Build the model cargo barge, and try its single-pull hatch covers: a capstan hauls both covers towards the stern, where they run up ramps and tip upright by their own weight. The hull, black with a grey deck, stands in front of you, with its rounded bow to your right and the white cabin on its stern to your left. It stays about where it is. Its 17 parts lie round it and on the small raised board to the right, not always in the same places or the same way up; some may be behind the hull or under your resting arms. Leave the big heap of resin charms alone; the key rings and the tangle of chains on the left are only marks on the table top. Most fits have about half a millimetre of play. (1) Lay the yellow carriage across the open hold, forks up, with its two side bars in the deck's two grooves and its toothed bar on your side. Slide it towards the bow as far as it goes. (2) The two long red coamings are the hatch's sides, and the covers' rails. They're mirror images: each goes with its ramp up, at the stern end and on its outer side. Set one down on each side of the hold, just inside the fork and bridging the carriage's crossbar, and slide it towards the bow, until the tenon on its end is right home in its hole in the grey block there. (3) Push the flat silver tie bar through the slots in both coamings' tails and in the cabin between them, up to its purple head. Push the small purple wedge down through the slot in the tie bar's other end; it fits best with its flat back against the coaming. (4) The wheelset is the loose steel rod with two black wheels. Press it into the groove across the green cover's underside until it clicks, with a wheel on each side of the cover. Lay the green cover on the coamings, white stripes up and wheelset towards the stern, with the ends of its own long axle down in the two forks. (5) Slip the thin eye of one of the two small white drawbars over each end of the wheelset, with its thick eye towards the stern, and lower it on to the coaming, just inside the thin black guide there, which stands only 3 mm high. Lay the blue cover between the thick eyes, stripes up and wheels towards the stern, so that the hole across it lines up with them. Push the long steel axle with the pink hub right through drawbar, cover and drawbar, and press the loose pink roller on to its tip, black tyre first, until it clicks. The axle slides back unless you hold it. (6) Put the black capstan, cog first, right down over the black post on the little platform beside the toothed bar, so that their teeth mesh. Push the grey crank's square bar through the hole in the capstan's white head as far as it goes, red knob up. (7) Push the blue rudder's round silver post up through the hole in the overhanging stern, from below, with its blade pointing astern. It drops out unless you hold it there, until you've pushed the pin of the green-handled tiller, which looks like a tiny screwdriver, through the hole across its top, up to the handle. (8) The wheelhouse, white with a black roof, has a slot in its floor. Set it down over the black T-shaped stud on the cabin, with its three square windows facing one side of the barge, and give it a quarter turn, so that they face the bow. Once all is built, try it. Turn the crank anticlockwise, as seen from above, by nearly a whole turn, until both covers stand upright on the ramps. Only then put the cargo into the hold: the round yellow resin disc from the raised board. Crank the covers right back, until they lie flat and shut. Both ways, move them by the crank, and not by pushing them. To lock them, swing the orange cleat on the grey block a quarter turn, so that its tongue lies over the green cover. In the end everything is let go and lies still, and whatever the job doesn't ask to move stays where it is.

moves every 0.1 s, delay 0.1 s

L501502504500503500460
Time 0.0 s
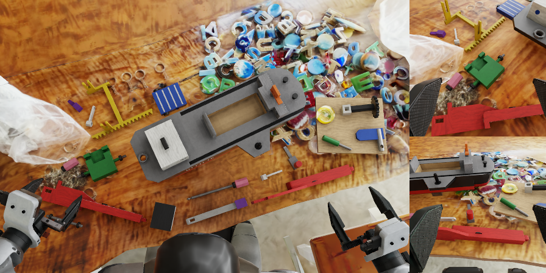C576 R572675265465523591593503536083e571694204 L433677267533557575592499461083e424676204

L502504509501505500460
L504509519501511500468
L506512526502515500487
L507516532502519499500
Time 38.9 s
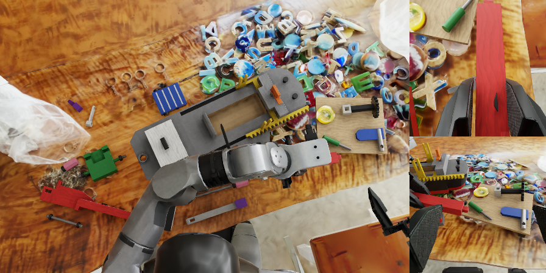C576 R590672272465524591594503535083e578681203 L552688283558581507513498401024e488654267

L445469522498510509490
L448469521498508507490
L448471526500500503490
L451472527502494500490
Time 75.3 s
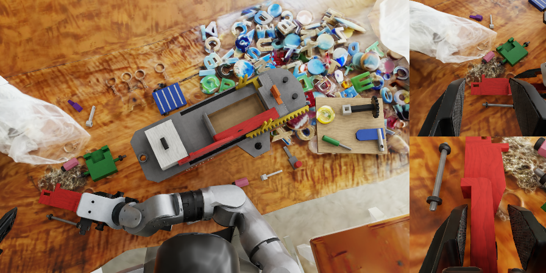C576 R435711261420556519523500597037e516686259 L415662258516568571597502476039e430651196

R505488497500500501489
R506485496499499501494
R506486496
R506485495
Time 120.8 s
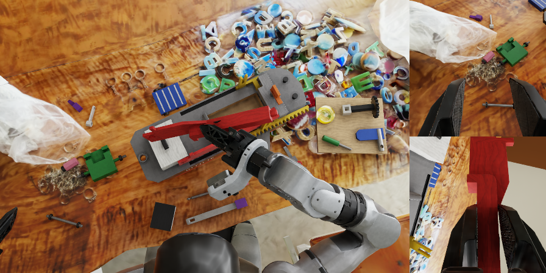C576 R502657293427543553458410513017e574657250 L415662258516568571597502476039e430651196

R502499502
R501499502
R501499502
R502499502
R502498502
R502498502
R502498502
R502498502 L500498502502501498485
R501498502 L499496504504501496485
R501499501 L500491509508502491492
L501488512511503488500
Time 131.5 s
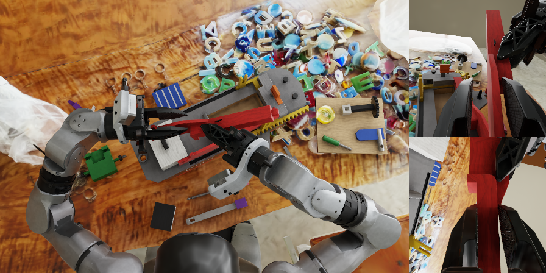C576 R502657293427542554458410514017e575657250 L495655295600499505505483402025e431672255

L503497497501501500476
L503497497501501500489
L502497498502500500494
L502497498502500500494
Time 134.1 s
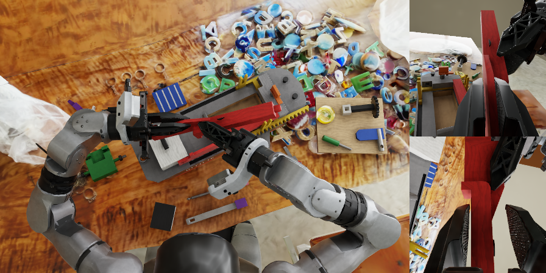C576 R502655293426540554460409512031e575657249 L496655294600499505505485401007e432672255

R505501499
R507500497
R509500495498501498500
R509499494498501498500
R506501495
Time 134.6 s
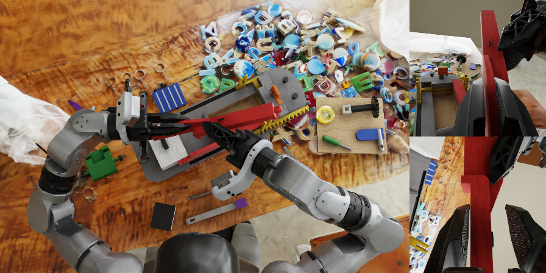C576 R504654292427540555460409512031e576657248 L496655294600499504504485401007e432672255

R506501496
R506502496
R507501496
R506501496
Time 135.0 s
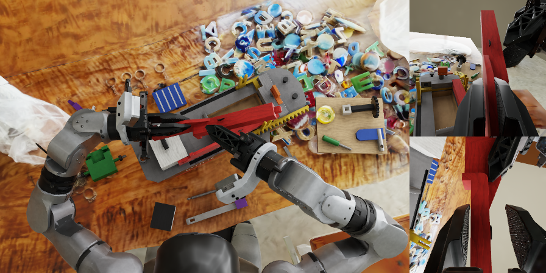C576 R505653291427540555460409512031e577656246 L496655294600499504504485401007e432672255

R506501496
R506502496
R506502496
R506502497
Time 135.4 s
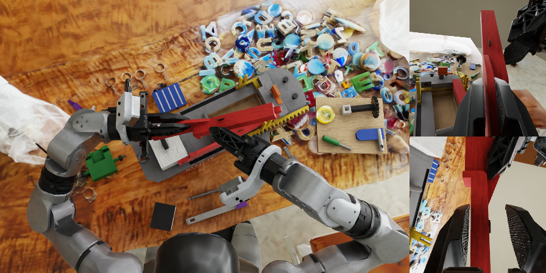C576 R507652290427540555460409512031e578656244 L496655294600499504504485401007e432672255

R505502497
R504502498
R505502498
R506502498
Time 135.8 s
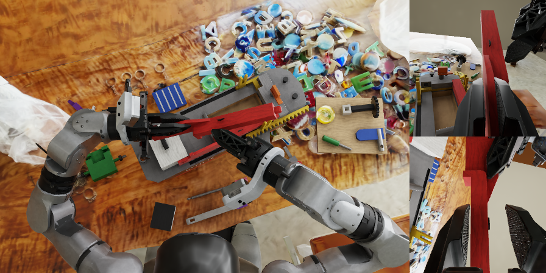C576 R507652289426540554459409512031e578655243 L496655294600499504504485401007e432672255

R507502498
R506502498
R506502498
R505502498
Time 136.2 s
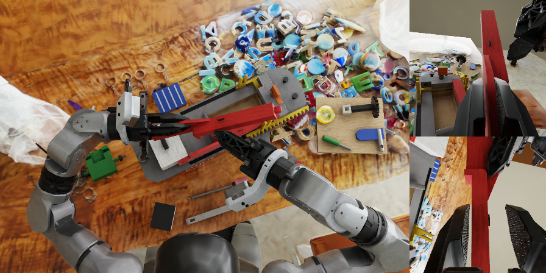C576 R509651288426540555459409512031e579655241 L496655294600499504504485401007e432672255

R504502499
R503503500
R503504501
R503504501
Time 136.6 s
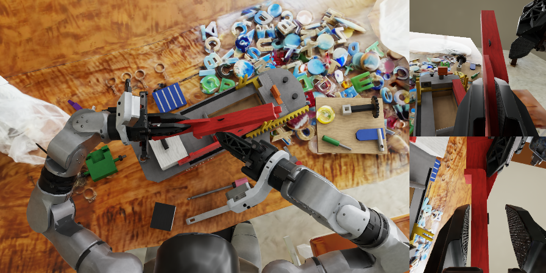C576 R509651287426540554459409511031e579655241 L496655294600499504504485401007e432672255

R503504501
R503504501
R503504501498501498500
R502503501
R501502501
hold
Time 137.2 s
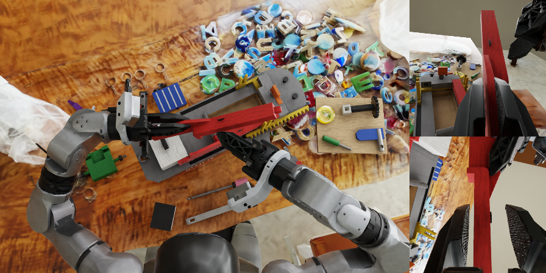C576 R509652288427541554458410513031e579655241 L496655294600499504504485401007e432672255

R501502500
R501502500
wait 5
R497498498498498500500 L500503502500500502494
R495495497497495500500 L501505504501500505494
R492490495494491501500 L502511508502498510494
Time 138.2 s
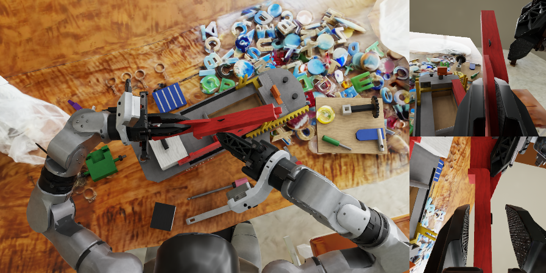C576 R509651287426542552458410513031e578655242 L497655294600501504504486401007e432672256

R492489494493489502500 L503515511503496513494
R493489494493489502500 L502516511502496512494
R495491494493489501500 L501515513502495512494
R496491494493489501500 L501515514502494512494
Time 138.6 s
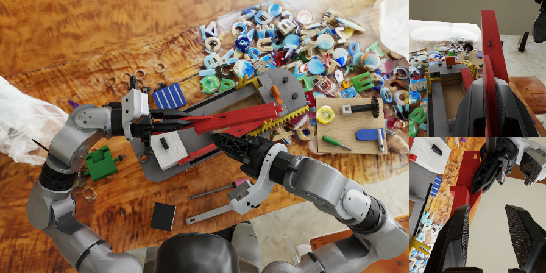C576 R506648285419545538458411515031e576655247 L497658297599514508509490401007e433669257

R497491493492488501500 L501515515502493512495
R498494495495491501500 L501511512501495509495
R500494495495491501500 L500510513501494508495
R500495494495489501500 L500510515501493508495
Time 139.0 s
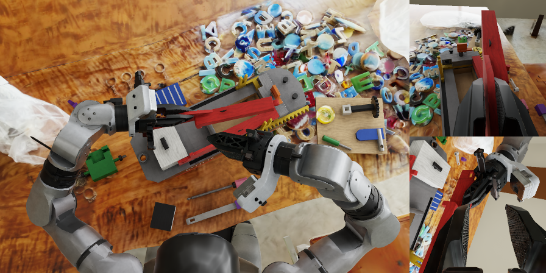C576 R505646283415546526457411518031e573656252 L497661301596526514516494401007e434667259

R500493492494487501500 L499511517501491509495
R500494493495490501500 L499509514501492507495
R506495494496492501500 L498509513501492506495
R511498493497493501500 L499509514501491506495
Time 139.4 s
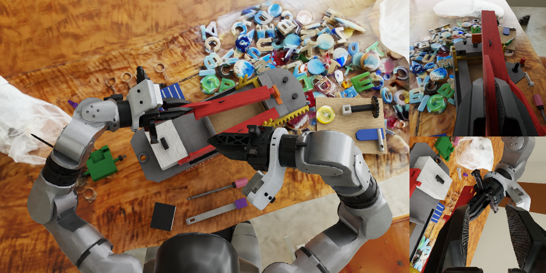C576 R506644281412546512456412519031e571656254 L497664305592533523526497403007e435665260

R515498492497492501500 L499508515501490506495
R511497493498494501500 L500507512501492505495
R511498495501497501500e507496490 L500507507501495503495
R512501496502500500500e511495485 L501507504501497502495
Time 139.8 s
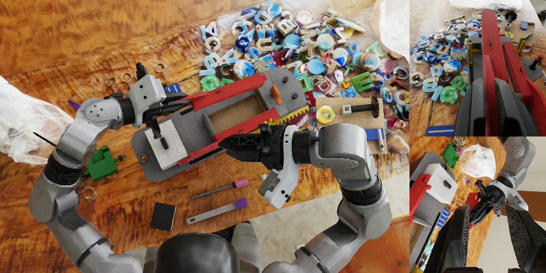C576 R510644280411546506456412519031e573657253 L496666309587538532535499406007e435665260

R515505496502502499500 L501507503
R513505496502502500500 L501508504500498501495
R513504496503502500500 L501508504501498501495
R510501495504501501500 L501507503
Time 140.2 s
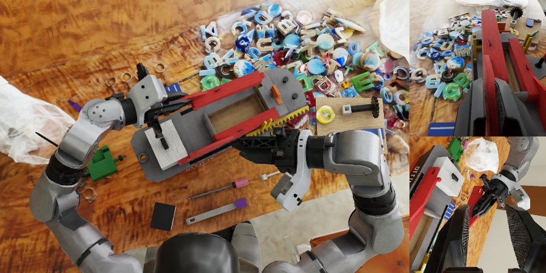C576 R516647280412547511456413521031e576656247 L496668310585539535538499407007e435666260

R510501496505502500500 L501506502
R511503497506504500500 L501506501
R512504498506506499500 L502507501
R512504498507506499500e508492474 L502507500
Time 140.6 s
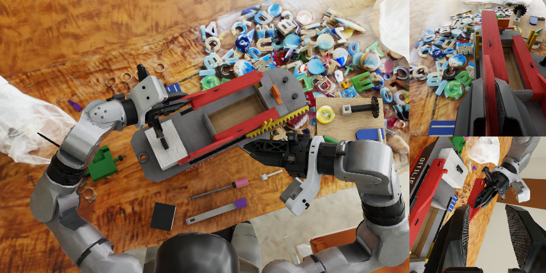C576 R521649280414547519457412520031e579656241 L495670311585539535538500408007e435667260

R510502498507505499500e506491476 L502505500
R511505499506505499500 L502504500
R510506499505505500500 L501502500
R512505499506507500500 L501502500
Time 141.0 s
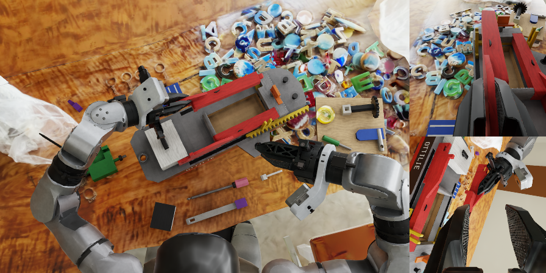C576 R526651281417547530457412519031e580653232 L496671311585539535538500408007e435668260

R511503498507506500500 L501502500
R509502498507504500500 L501502501
R507501498506503500500 L501502501
R508504500504503501500 L501502500
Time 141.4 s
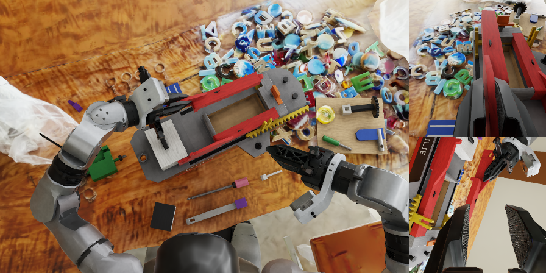C576 R531653281420546540457411516031e579647224 L496672311585539535538500408007e435668260

R508505501503504500500 L501502500
R508506502502503501500
R508505502502504500500
R508504501502503500500
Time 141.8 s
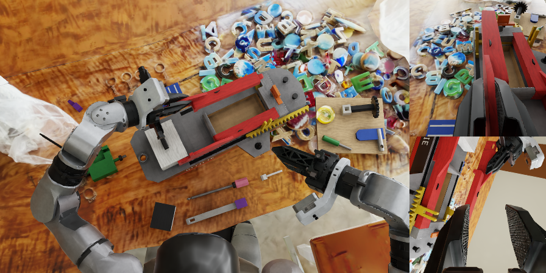C576 R533655281422545544458411515031e577643220 L496672311585539535538500408007e435668260

R507504501502503500500
R506504501502502501500
R506503501501503500500
R505503500
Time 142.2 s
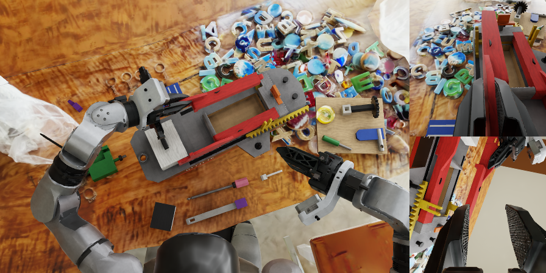C576 R536656282424544548457411515031e577642218 L496672311585539535538501408007e435668260

R504502500501502500500e502504497
R504501500e503506497
R504504501500502500500
R506508502498503500500
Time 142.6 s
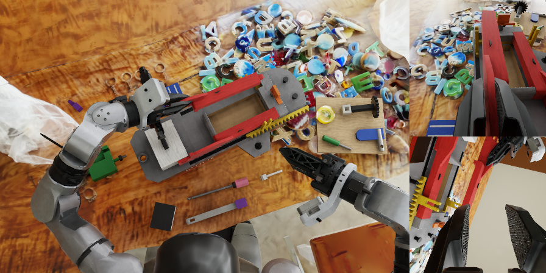C576 R537657282425544549457411513031e577643217 L496672311585539535538501408007e435668260

R505504502
R504502501501502501500
R504502501
R505502501501502500500
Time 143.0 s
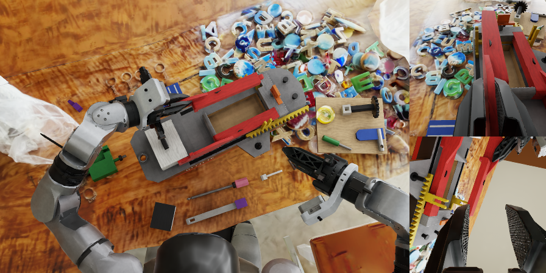C576 R539658282426543552457411514031e577643217 L496672311585539535538501408007e435668260

R504502500501502500500
R504501501
Re503505498
Re503506500
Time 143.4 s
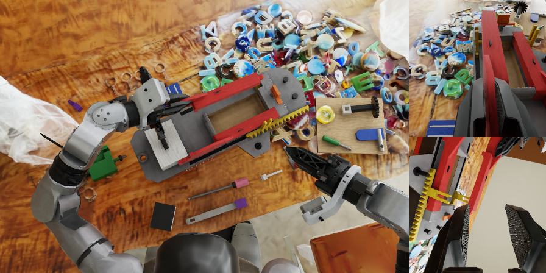C576 R540658282427543554457411513031e576643216 L496672311585539535538501408007e435668260

hold
R501503500
hold
hold
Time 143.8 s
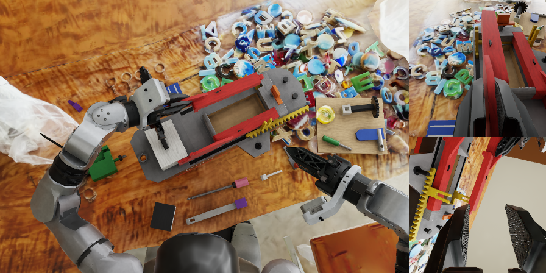C576 R540659282428543554457411514031e577644216 L496672311585539535538501408007e435668260

hold
L499503501
L498506502
L499511502
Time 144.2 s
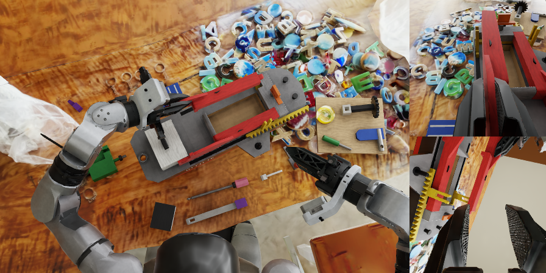C576 R540659282427543554457411514031e577644216 L496673311585539536539501408007e435669259

L500515501
L500517500
L501517499
L501511500
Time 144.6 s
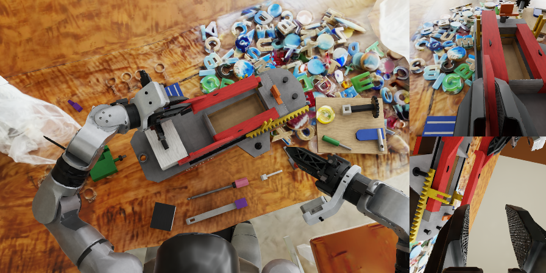C576 R540659282427543554458410514031e577644216 L495679311585539536539500408007e434672259

L501510500
L500509500
L500510499
L501508499
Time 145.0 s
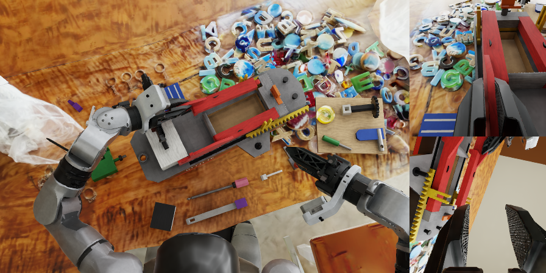C576 R540659282427543554458410514031e577644216 L495682311585539536539500408007e434674258

L502507499499500501495
L502507499499499501495
L501506498
L501506498499498500495
